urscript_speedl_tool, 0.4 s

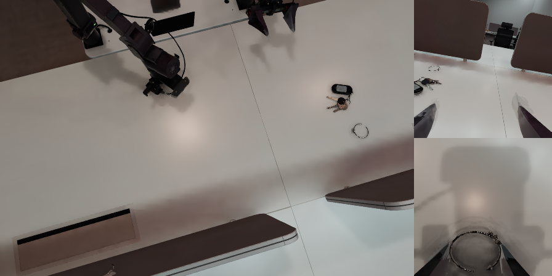R -138 816 347, 16 98 -12, -61 0 -79, 53. L 224 669 468, 30 0 -95, -94 -18 -29, 88. Camera 829, 0 98 19, 100 0 0

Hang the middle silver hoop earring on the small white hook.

speedl(in_tool([0.033, 0.023, -0.108, 0.00, 0.00, 0.00]), a=5) # right
rq_move(117) # right
speedl(in_tool([0.000, 0.000, 0.000, 0.00, 0.00, 0.00]), a=5) # left
rq_move(0) # left
